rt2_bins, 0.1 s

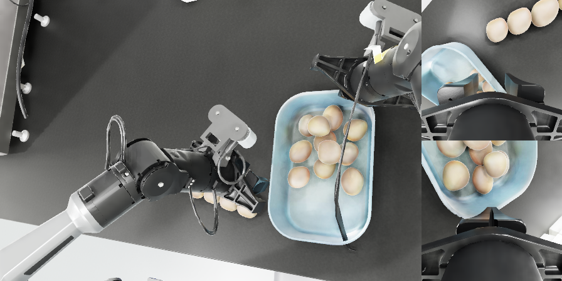R 398 -62 71, 15 60 -79, 23 75 62, 0. L 252 82 86, 12 -18 -98, 57 82 -9, 44. Camera 172 -218 693, 19 53 -83, 12 -85 -52

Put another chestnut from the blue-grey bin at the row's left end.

0 128 128 128 128 128 128 255 128 118 128 126 132 142 128
